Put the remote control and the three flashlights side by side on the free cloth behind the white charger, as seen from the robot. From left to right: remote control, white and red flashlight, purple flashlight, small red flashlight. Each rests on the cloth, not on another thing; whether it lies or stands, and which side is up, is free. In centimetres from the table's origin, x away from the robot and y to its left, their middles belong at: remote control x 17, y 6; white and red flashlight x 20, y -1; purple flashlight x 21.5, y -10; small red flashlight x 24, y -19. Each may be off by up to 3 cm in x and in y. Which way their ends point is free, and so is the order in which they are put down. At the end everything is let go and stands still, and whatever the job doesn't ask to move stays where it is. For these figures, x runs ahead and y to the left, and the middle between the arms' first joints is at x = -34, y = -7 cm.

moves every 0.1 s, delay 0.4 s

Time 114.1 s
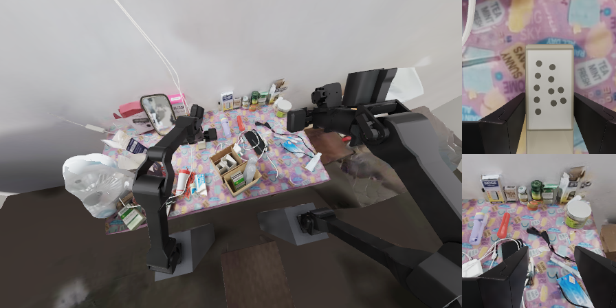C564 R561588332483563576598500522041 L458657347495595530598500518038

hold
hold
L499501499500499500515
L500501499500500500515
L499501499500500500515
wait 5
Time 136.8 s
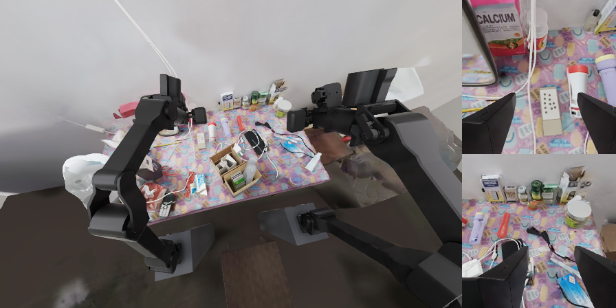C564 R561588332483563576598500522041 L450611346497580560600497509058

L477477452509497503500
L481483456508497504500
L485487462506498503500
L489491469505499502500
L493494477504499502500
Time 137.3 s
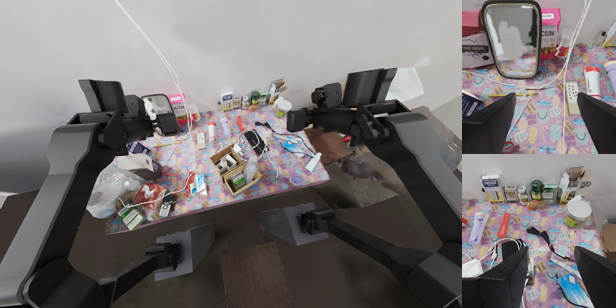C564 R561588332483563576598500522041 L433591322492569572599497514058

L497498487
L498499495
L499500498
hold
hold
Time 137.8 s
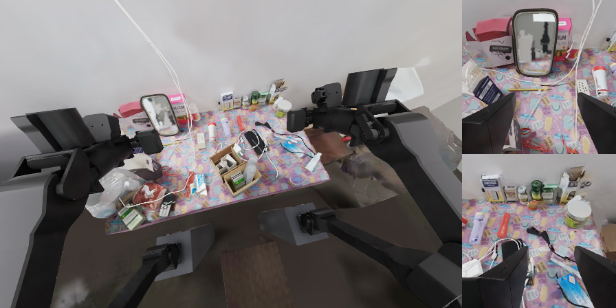C564 R561588332483563576598500522041 L427585307487561578599500517058

hold
hold
hold
hold
hold
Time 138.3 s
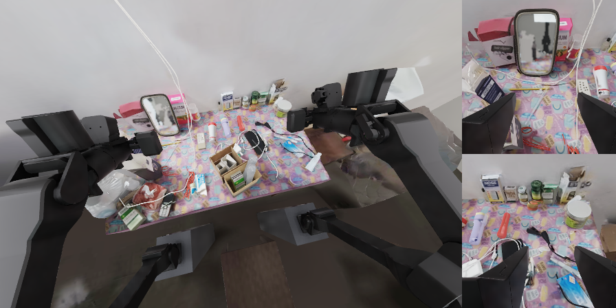C564 R561588332483563576598500522041 L427585306487561578599500517058

hold
hold
hold
hold
hold
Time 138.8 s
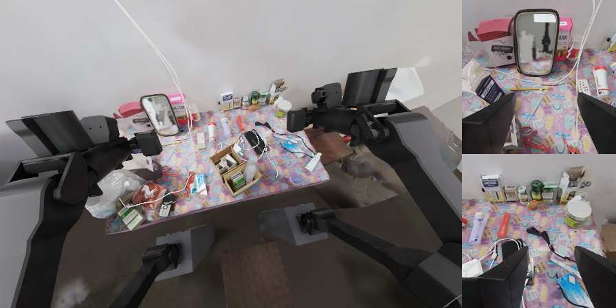C564 R561588332483563576598500522041 L427585306487561578599500517058

hold
hold
hold
hold
hold
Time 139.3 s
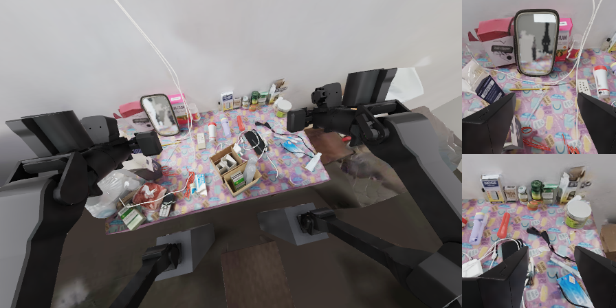C564 R561588332483563576598500522041 L427585306487561578599500517058

done
